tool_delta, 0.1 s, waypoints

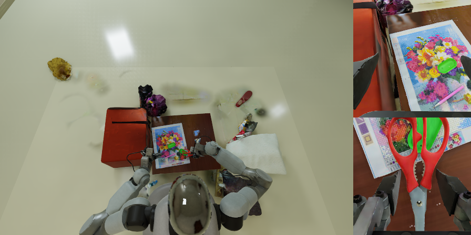R 138 1393 337, -41 91 8, 20 0 98, 42. L -169 1202 344, 11 59 80, 99 0 -14, 92. Camera 1445, 1 90 44, 100 -1 0

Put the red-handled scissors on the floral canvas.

R546498526503500493458
